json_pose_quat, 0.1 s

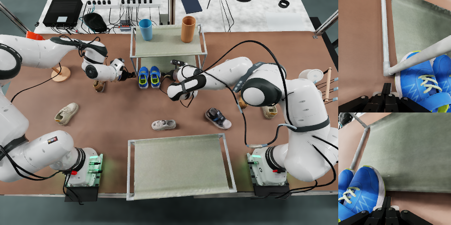R 577 63 30, 50 55 -67, 21 -83 -52, 0. L 568 276 36, 47 -40 -78, -7 -91 42, 0. Camera -50 18 932, 35 1 -94, -1 -100 -1
{"right": {"position": [0.577, 0.063, 0.030], "rotation": [0.292, -0.914, -0.023, -0.280], "gripper": 0.000}, "left": {"position": [0.568, 0.276, 0.036], "rotation": [0.217, 0.944, 0.019, 0.247], "gripper": 0.000}}

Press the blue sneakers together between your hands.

{"right": {"position": [0.577, 0.070, 0.030]}, "left": {"position": [0.570, 0.269, 0.036], "rotation": [0.218, 0.944, 0.020, 0.246]}}
